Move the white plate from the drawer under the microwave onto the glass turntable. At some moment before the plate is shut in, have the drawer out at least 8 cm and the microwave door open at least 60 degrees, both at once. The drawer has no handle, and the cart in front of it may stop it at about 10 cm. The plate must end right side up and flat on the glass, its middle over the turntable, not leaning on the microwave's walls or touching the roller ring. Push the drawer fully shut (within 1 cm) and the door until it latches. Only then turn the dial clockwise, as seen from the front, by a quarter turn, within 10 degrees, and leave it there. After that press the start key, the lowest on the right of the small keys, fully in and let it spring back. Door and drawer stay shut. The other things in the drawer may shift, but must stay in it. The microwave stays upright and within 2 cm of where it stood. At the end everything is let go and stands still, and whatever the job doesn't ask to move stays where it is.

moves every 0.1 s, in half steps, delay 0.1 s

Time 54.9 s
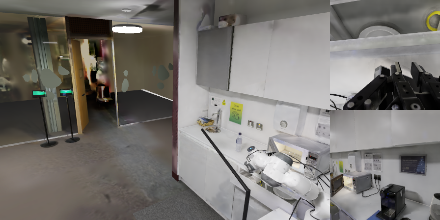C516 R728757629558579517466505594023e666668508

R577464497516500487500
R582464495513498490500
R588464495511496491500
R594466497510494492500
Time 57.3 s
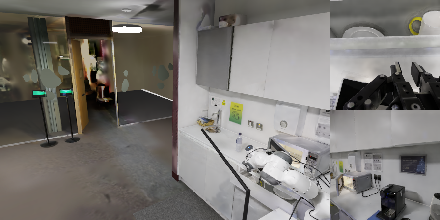C516 R719757639554581525455503589023e668667512

R421506573497488514500
R437504562498490512500
R445514567498490512500
R449526570497492510500
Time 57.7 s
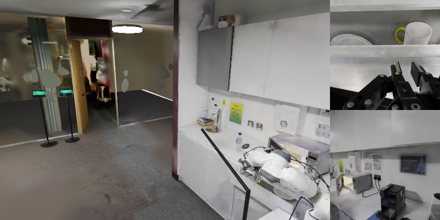C516 R710759645549583525452502588023e669667517

R447538577497492510500
R458530567499494507500
R466536570498494505500
R472546574500496504500
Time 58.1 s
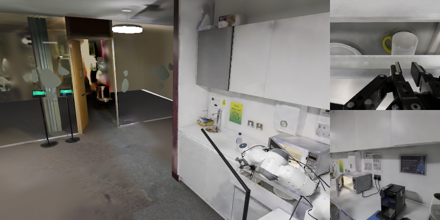C516 R703765653543587524449501586023e671670526

R470560581499496503500
R479550567
R491558564
R497564562501496497500
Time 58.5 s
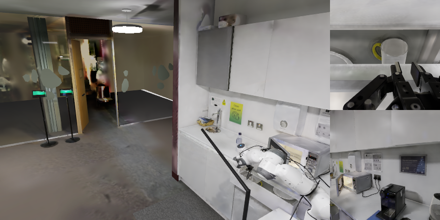C516 R700771661540589523449500586023e672674534

R499552550
R505554545
R510550541
R509550539
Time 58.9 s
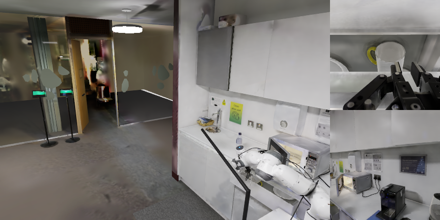C516 R700779665540589522450501587023e672680539

R508536536504494499500
R506532536504494499500
R505530535506494500500
R505528533506494500500
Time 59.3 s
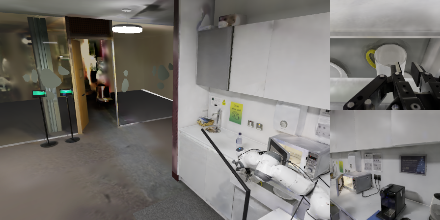C516 R702784667540589521450502587023e672684542

R506528532506494498500
R506526532506494498500
R505526533506492498500
R505526533506492498500
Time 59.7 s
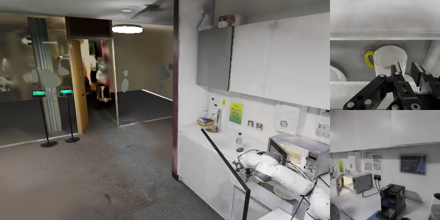C516 R703787668540589521451502587023e673686544

R503524529506494498500
R502518527506494500500
R500514526506494500500
R499510524506494500500
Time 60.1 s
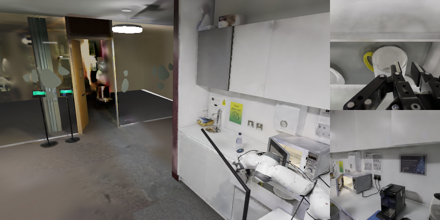C516 R704789669540589520450502587023e673687545

R497510525506494498500
R499510524506492498500
R500508522506494498500
R503506514503496497500
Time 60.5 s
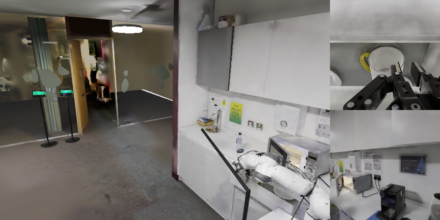C516 R704790670539589522449501586023e673688546

R504500509
R504494505
R503492501
R501492497
